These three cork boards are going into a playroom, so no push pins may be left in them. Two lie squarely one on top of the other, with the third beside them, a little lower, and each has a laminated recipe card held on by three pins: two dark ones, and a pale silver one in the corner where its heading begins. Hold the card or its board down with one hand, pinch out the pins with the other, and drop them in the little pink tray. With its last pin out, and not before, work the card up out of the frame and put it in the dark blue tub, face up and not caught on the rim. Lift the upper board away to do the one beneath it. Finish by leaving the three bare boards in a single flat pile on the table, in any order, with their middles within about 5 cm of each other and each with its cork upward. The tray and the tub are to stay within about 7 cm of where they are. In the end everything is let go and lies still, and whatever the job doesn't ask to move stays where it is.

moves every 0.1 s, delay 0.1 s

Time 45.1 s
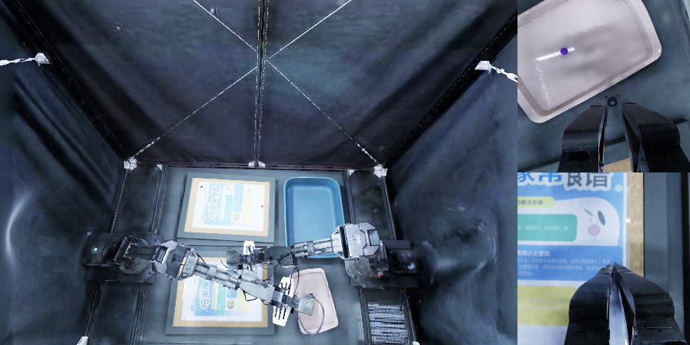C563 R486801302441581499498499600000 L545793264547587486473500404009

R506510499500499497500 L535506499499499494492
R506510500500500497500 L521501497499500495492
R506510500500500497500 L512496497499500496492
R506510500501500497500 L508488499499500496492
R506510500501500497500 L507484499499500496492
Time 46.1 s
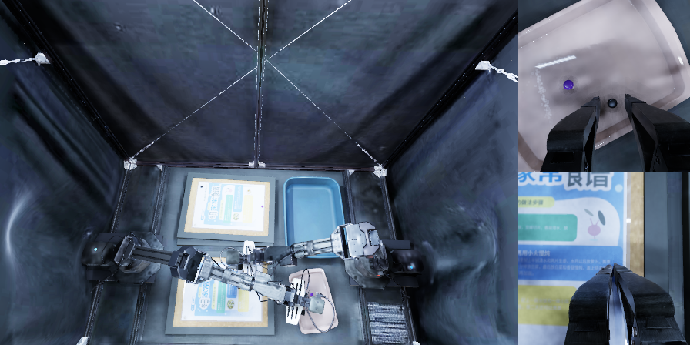C563 R486801302441581499497499600000 L555805264549586486474500403025

R506510500500500497500 L505478500499500496500
R506510500500500497500 L504480500499500497500
R506510500501500497500 L505480500499500496500
R506510500501500497500 L504482500500500497500
R506510500501500497500 L503487500
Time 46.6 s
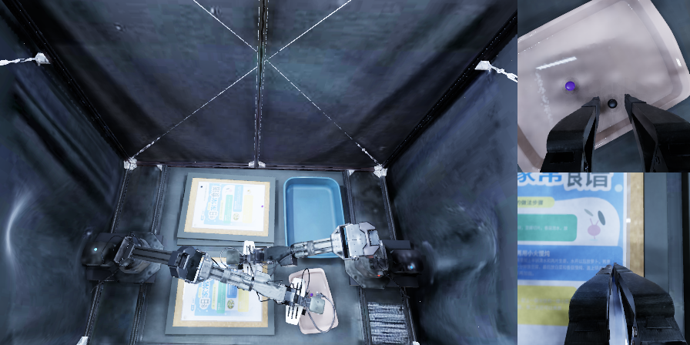C563 R486801302441581499498499600000 L556802264551585486474500403025

R507510500500500496500 L501493500
R506510500500500497500 L500497500
R506510500500500497500
R506510500500500497500
R506510500500500497500
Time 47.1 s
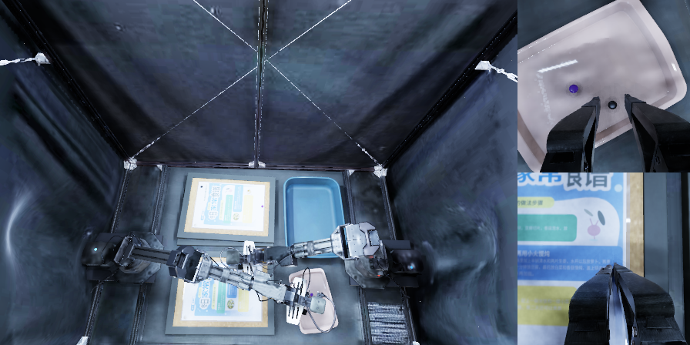C563 R486801302441581499498499600000 L556800264552584486474500403025

R506510500500499497500
R506510499501499497500
R506510500501500497500 L499502500
R506510500501500497500
R506510500500499497500
